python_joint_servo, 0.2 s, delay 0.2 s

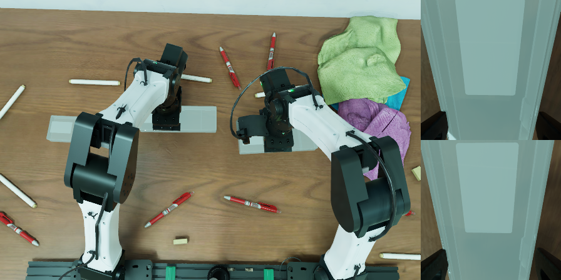R joints 19 114 74 -47 1 -77, 350 -135 38, 6 1 -100, 99 8 6, 67. L joints -17 124 89 -52 1 -105, 403 134 39, 7 -1 -100, 100 0 7, 67. Camera 37 40 930, 32 -2 -95, 1 -100 2
right.servo_j([0.328, 1.993, 1.296, -0.822, 0.012, -1.337])
right.gripper.move(0.067)
left.servo_j([-0.302, 2.156, 1.557, -0.912, 0.010, -1.832])
left.gripper.move(0.067)

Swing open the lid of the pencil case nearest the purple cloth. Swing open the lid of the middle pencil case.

right.servo_j([0.389, 1.636, 0.859, -0.352, 0.142, -1.284])
right.gripper.move(0.065)
left.servo_j([-0.377, 1.801, 1.071, -0.402, -0.138, -1.891])
left.gripper.move(0.065)
